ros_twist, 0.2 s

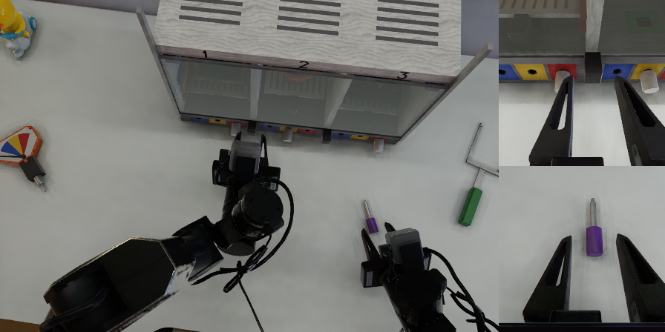R 282 -153 33, 77 32 -55, 38 -92 0, 38. L 398 81 60, 94 4 -33, 5 -100 0, 36. Camera 147 42 855, 25 4 -97, 16 -99 0

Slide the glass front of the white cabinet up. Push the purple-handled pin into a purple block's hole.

right_twist: {linear: {x: 0.034, y: 0.009, z: -0.057}, angular: {x: 0.03, y: -0.02, z: 0.02}}
right_gripper: {position: 0.036}
left_twist: {linear: {x: 0.060, y: -0.001, z: -0.010}, angular: {x: 0.01, y: 0.00, z: -0.01}}
left_gripper: {position: 0.031}
